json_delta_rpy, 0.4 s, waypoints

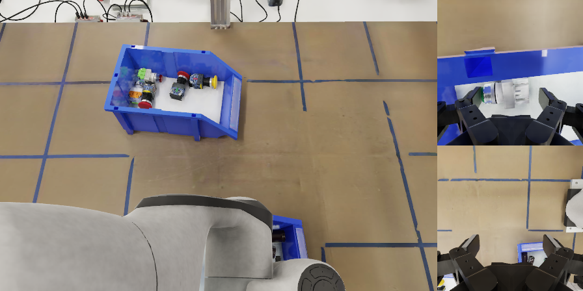R 325 -375 385, -3 0 -100, -100 0 3, 85. L 141 -76 56, 0 15 -99, 2 99 15, 77. Camera 155 -1 794, 40 0 -92, -1 -100 0

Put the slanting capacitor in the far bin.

{"left": {"position": {"x": -0.8, "y": 3.7, "z": 16.0}, "rotation": {"roll": -0.1, "pitch": 0.3, "yaw": -0.1}}}
